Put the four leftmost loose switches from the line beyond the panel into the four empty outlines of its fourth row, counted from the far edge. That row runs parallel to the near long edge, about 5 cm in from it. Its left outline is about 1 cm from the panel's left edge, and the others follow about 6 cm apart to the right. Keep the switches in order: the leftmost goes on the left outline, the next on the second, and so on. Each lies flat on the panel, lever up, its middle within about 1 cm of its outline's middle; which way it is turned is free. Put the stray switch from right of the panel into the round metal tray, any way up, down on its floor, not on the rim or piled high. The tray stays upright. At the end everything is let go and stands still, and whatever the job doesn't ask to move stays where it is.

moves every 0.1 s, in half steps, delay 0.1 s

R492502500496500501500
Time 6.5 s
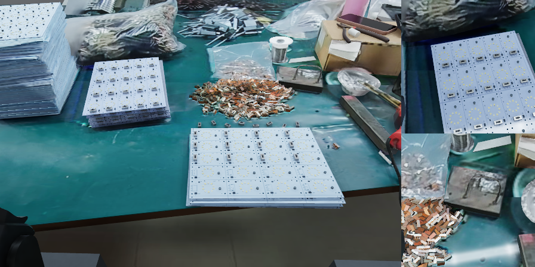C541 R563526366502567575600500498086 L447525370501564577600499499087

R469508494487498504500
R439516489474494508500
R420522477464494509500
R407522464459496506500
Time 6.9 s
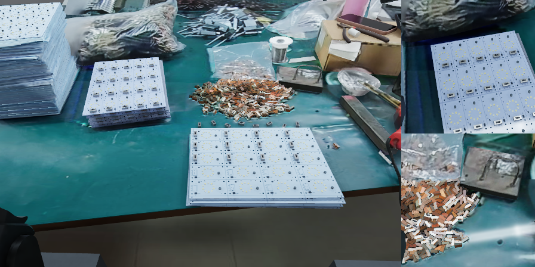C541 R555529364497575566600503500086 L447525370501564577600499499087

R405522453456496501500
R415516446459496495500
R429512446463496491500
R447506454472498491500
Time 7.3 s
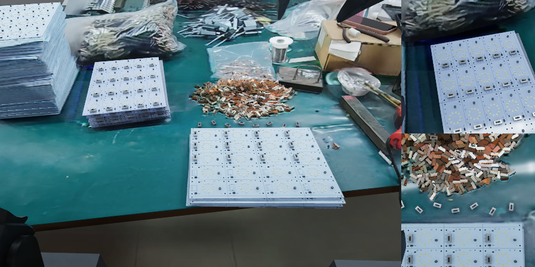C541 R537533355497591541600502502086 L447525370501564577600499499087

R469502471483500494500
R488500487494500497500
hold
hold
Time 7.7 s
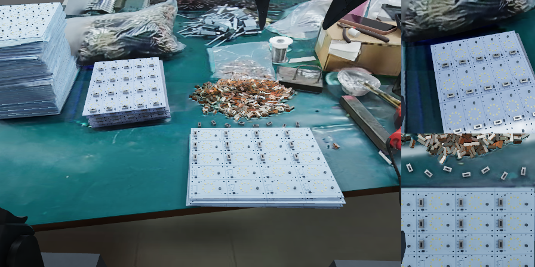C541 R532534349501595531600498503086 L447525370501564577600499499087

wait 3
R491504506499500501500
R471526522493500501500
R443556541486500503500
R418586554477500502500
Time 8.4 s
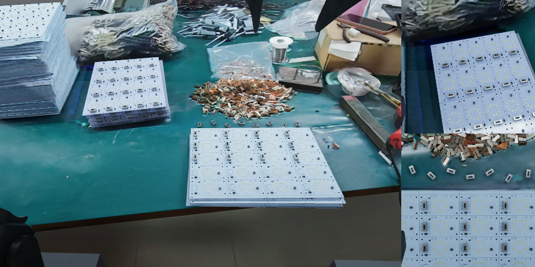C541 R528537352501596528600498503086 L447525370501564577600499499087

R404610556474502502500
R399628548473502501500
R402636536473502501500
R413628522476502501500
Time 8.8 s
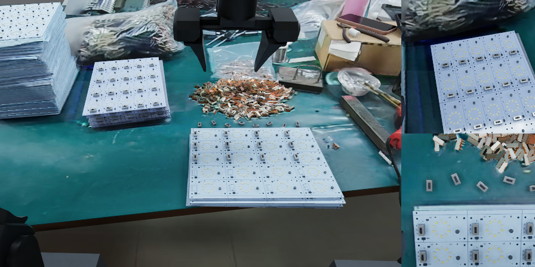C541 R510560362500599511600500502086 L447525370501564577600499499087

R435606510483502500500
R460568505489502500500
R484528501
R497504503
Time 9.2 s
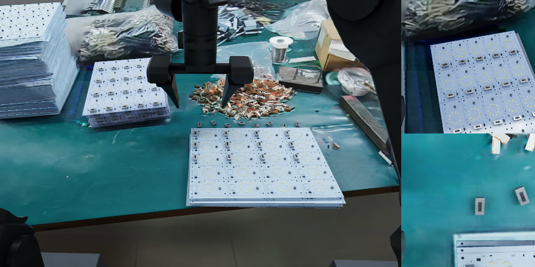C541 R499579364501600500600499500086 L448525370501564577600499499087

hold
hold
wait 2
R500508500500500500460
R499516501500502500460
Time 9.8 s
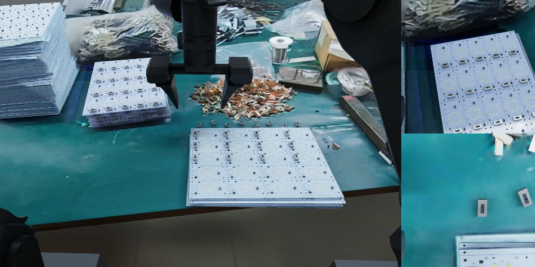C541 R498579364500600500600500500079 L448525370501564577600500499087

R500522500500502500460
R500522500500502500464
R499522499500502500486
R500520500501502499494
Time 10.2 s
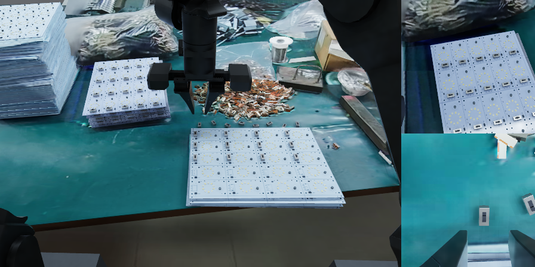C541 R498583364500600500600500499015 L448525370501564577600500499087

R500524500500500500506
R499524499
R500524500
R500522500
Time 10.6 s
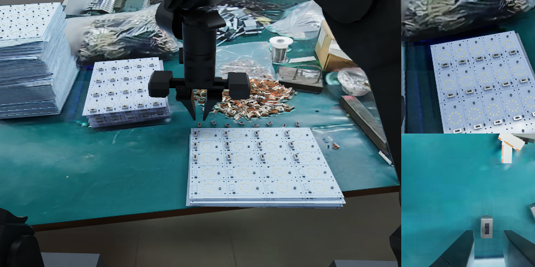C541 R498587364500600500600500498015 L448525370501564577600500499087

R500518500
R499512499
R501508499
R500504500
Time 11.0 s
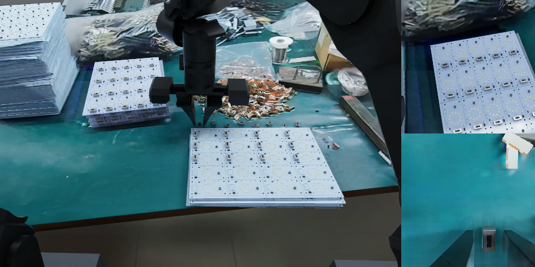C541 R498590364500600500600500498015 L448525370501564577600500499087

R500504500500500500491
R500500500500500500491
R500500500
hold
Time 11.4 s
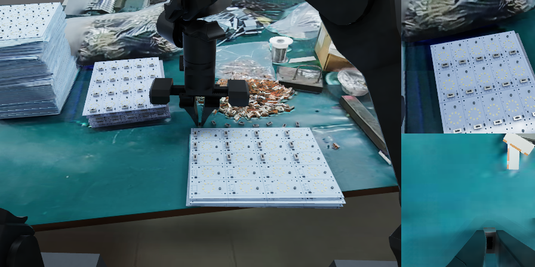C541 R498590364500600500600500498004 L448525370501564577600500499087

hold
R501476496500494500500
R502450493500488500500
R498434452500492500500
R494434414
R495438394
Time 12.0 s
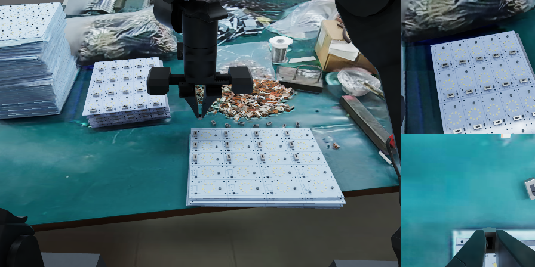C541 R498581358500600500600500504004 L448525370501564577600500499087

R496438395
R500462436
R502486479
hold
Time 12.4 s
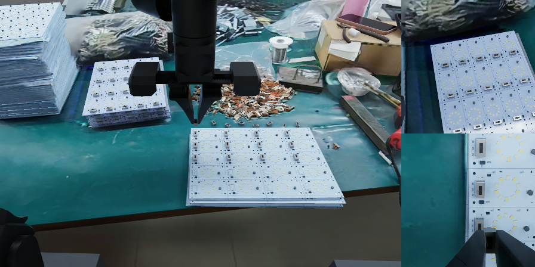C541 R497571342500600500600500503004 L448525370501564577600500499087

hold
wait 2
R499510493
R493530473
R490556449
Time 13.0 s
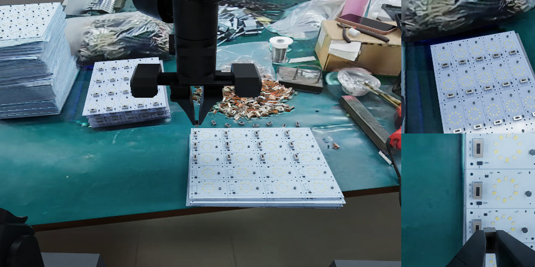C541 R497572341500600500600500503004 L448525370501564577600500499087

R493568435
R498564435
R501544455
R502518482
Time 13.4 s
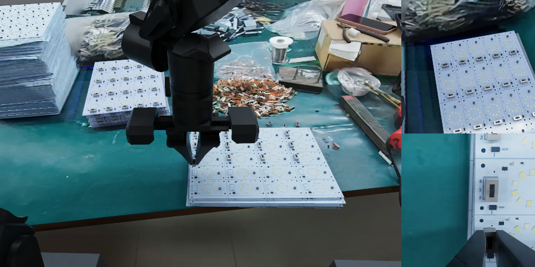C541 R496584329501600500600499503004 L448525370501564577600500499087

hold
hold
hold
hold
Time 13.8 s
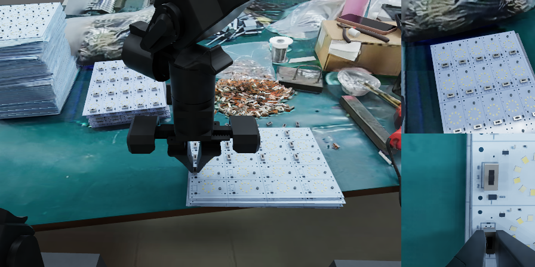C541 R496585328500600500600500503004 L448525370501564577600500499087

R499502501
R500506503
R501504501499500499510
R500502500499500499510
R500490500500500500506
R501484499
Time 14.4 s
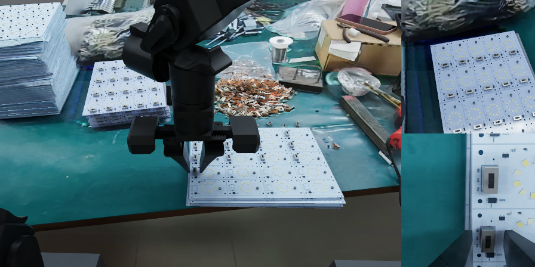C541 R496586328501600500600499503016 L448525370501564577600500499087

R498464507500482500500
R495446518500466500500
R497460514500476500500
R500488503500492500500
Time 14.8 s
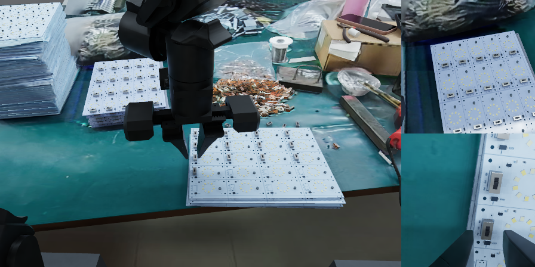C541 R496578330500600500599500517015 L448525370501564577600500499087

hold
hold
hold
hold
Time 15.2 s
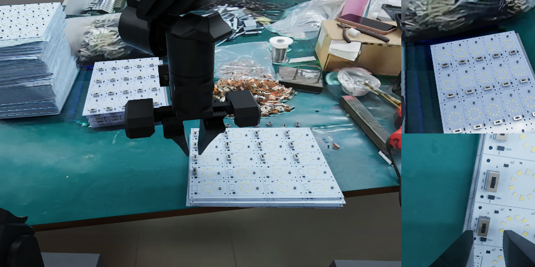C541 R496578330501600500598499517015 L448525370501564577600500499087

R500500511
R502502537500494500500
R506506569500486500500
R514510598501480499500
R523514614501478499500
